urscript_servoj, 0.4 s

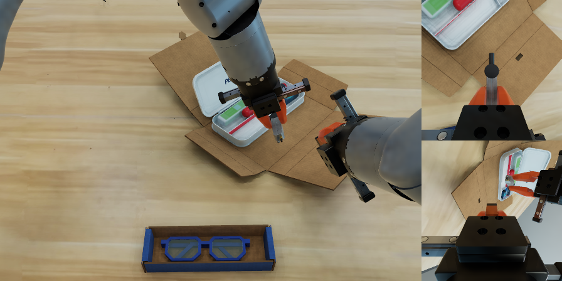R joints 69 100 -59 22 -42 -66, 288 -120 158, 74 7 -67, 54 55 64, 17. L joints -49 136 -127 58 -5 -58, 372 -60 115, 17 -36 -92, 9 -92 38, 14. Camera -62 19 521, 69 4 -72, 4 -100 -1
servoj([1.1989, 1.7440, -1.0211, 0.3901, -0.7286, -1.1577]) # right
rq_move(207) # right
servoj([-0.8471, 2.3706, -2.2193, 1.0182, -0.0935, -1.0076]) # left
rq_move(215) # left

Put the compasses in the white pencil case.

servoj([1.2805, 1.8041, -0.9823, 0.3099, -0.8530, -1.0594]) # right
rq_move(255) # right
servoj([-0.8614, 2.4078, -2.2915, 1.0529, -0.0953, -1.0527]) # left
rq_move(255) # left
